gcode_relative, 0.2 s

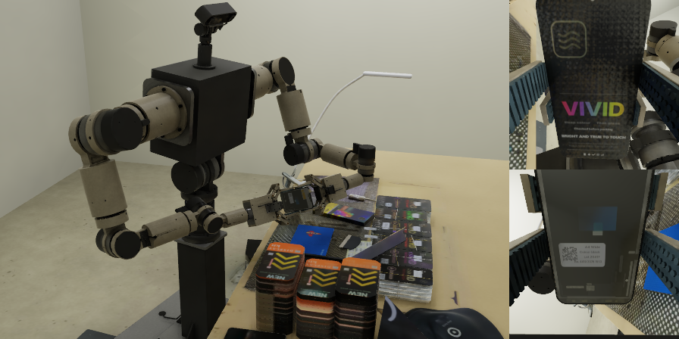R 342 60 143, 35 94 -4, 38 -18 -91, 68. L 370 49 157, -33 -94 0, -40 14 90, 68. Base. Camera 1110 -1471 871, -48 81 -34, 86 51 0

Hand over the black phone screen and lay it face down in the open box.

T1 G91 G1 X0.0 Y0.0 Z0.0 A0.0 B0.0 C0.0 S59.0
T2 G91 G1 X0.0 Y0.0 Z0.0 A0.0 B0.0 C0.0 S56.7
M100 (base) 6.2 7.3 0.7
